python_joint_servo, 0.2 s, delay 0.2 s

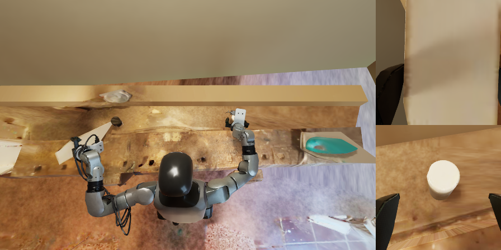R joints -55 -59 10 13 91 64 -36, 385 -270 59, 67 -11 -73, -17 -99 0, 80. L joints 50 77 83 -18 40 15 -77, 168 482 209, 36 77 -52, -79 -4 -61, 74. Camera -40 -36 1045, 37 2 -93, 4 -100 -1
right.servo_j([-0.967, -1.025, 0.169, 0.233, 1.584, 1.124, -0.633])
right.gripper.move(0.080)
left.servo_j([0.879, 1.340, 1.452, -0.315, 0.697, 0.265, -1.336])
left.gripper.move(0.074)

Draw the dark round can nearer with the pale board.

right.gripper.move(0.082)
left.servo_j([0.875, 1.332, 1.511, -0.374, 0.654, 0.215, -1.381])
left.gripper.move(0.055)
